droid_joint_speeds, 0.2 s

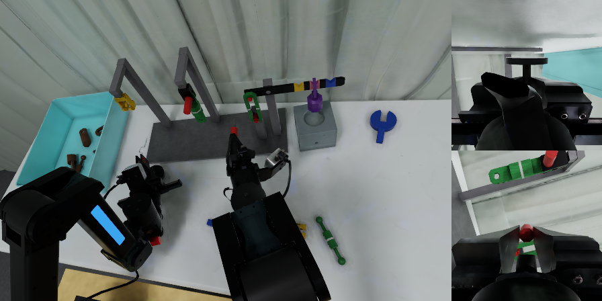R joints 29 136 56 86 6 103, 484 12 157, 91 42 5, 6 -25 97, 16. L joints -16 140 36 87 -39 -10, 432 263 54, 87 43 -23, -44 90 1, 12. Camera 165 -189 705, 45 32 -84, 20 -95 -26

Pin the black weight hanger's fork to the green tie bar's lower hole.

[0.00, 0.00, 0.00, 0.00, 0.00, 0.00, 1.00, 0.20, 0.01, 0.01, 0.11, 0.86, 0.22, 1.00]
